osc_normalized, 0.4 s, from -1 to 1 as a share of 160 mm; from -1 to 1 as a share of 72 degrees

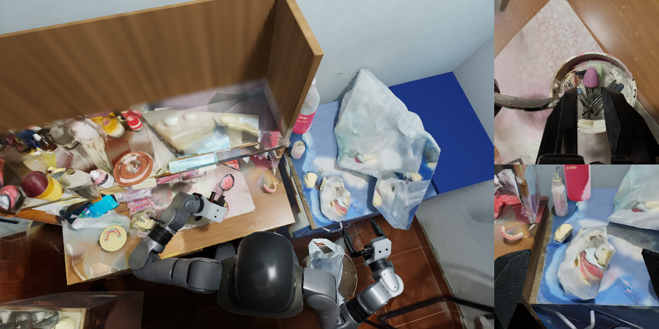R 167 -281 184, 90 35 -26, 36 -93 -2, 82. L 199 146 65, 9 -50 -86, -94 25 -24, 17. Camera 45 49 1081, 30 1 -95, 9 -100 1

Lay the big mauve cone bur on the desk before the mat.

[0.000, 0.000, 0.000, 0.000, 0.000, 0.000, -1.00, 0.004, -0.017, -0.029, 0.000, 0.000, 0.000, 0.59]
